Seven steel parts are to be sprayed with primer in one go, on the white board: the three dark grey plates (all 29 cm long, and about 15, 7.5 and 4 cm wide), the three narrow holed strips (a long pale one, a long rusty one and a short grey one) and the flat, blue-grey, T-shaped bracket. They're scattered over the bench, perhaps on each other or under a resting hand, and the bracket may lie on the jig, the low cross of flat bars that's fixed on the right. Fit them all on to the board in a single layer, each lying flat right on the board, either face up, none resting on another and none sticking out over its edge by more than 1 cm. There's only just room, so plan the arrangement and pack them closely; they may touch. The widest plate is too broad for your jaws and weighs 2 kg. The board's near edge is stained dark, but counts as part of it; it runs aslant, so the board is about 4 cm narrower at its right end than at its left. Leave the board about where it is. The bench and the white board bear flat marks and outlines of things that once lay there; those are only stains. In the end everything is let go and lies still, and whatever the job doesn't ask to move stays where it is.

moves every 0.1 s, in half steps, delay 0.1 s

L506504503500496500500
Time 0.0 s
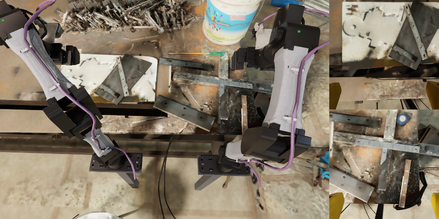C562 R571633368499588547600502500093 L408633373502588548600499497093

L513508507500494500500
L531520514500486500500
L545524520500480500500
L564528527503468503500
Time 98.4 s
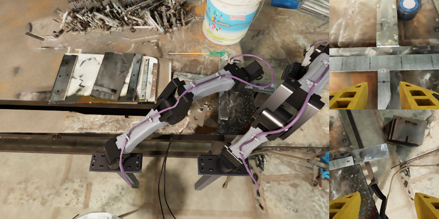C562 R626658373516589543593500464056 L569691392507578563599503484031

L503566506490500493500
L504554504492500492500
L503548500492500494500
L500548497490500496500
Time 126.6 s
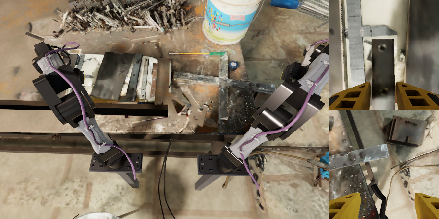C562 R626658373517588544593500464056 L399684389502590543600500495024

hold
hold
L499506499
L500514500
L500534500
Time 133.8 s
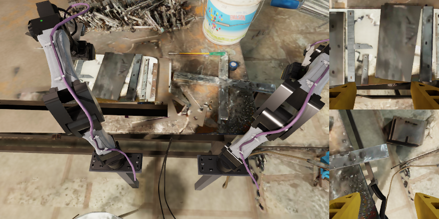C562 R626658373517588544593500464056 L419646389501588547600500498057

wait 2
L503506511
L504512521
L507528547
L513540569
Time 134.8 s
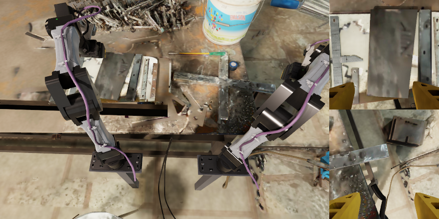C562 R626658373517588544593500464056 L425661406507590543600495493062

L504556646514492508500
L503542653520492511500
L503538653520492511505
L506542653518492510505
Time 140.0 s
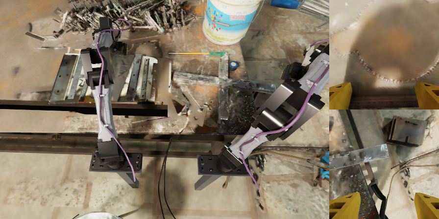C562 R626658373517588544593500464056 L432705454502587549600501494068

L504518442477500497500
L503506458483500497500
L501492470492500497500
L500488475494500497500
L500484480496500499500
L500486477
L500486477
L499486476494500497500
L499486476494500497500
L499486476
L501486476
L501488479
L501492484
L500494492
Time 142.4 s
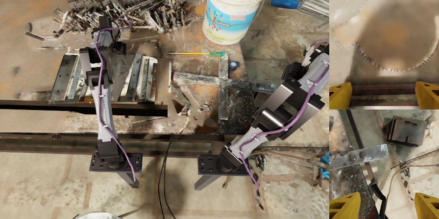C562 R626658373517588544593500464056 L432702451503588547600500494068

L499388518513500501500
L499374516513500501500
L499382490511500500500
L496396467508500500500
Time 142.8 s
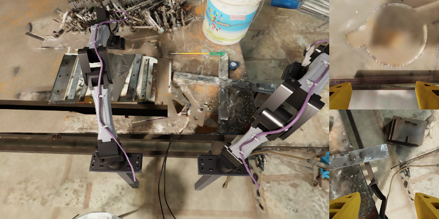C562 R626658373517588544593500464056 L432690451502588547600500494068

L493412434506500500500
L490424417503500500500
L487426397
L486420390506502503500
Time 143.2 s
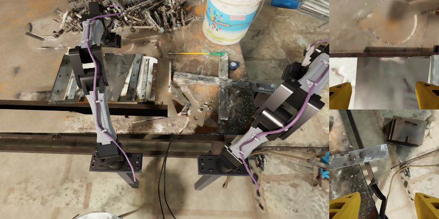C562 R626658373517588544593500464056 L430678434502590544600499497068

L486408384508502503500
L486398387511504503500
L484398385510504501500
L486406381507504501500
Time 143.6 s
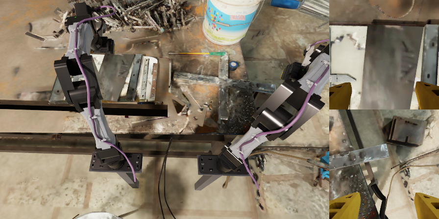C562 R626658373517588544593500464056 L427662411501589546600500499068

L487420385504506501500
L493432391501506501500
L496446411500508500500
L499458428497508500500
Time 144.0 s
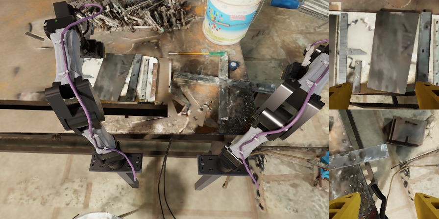C562 R626658373517588544593500464056 L424647391499588548600500501068

L500474452497508500500
L500482472500508500500
L501486493503508500500
L501488507506508500500
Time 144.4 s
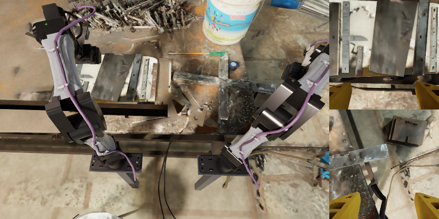C562 R626658373517588544593500464056 L424645382500589545600499501068

L501490516507508501500
L499490521508506503500
L497490523508506503500
L497490523508504503500
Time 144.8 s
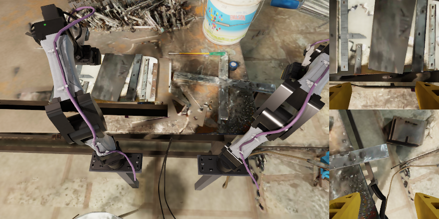C562 R626658373517588544593500464056 L424645382501590544600499499068

L496490521508504503500
L496490521508504503500
L494490520507502504500
L496490518506502503500
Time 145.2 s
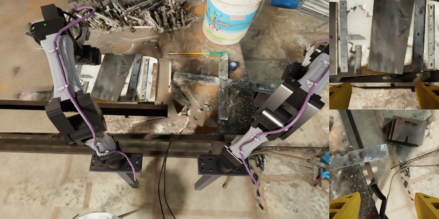C562 R626658373517588544593500464056 L424644383502589545600499498068

L496494516
L496498510
L497506506
L500508503
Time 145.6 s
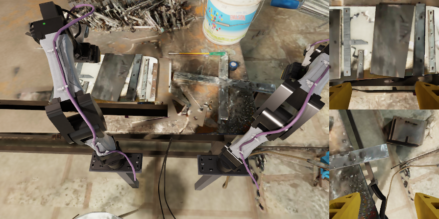C562 R626658373517588544593500464056 L424643384501588548600500497068

L501504501
hold
hold
hold
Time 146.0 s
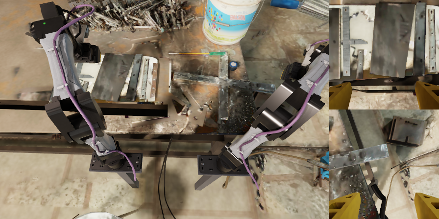C562 R626658373517588544593500464056 L424643384501588547600500497068

hold
hold
hold
hold
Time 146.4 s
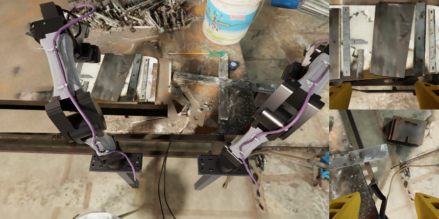C562 R626658373517588544593500464056 L424643384501588547600500497068

hold
hold
hold
hold
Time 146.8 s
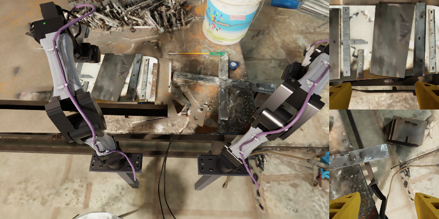C562 R626658373517588544593500464056 L424643384501588547600500497068

hold
hold
hold
hold
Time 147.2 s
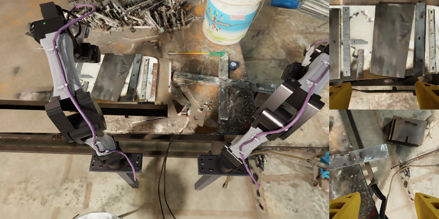C562 R626658373517588544593500464056 L424643384501588547600500497068

done
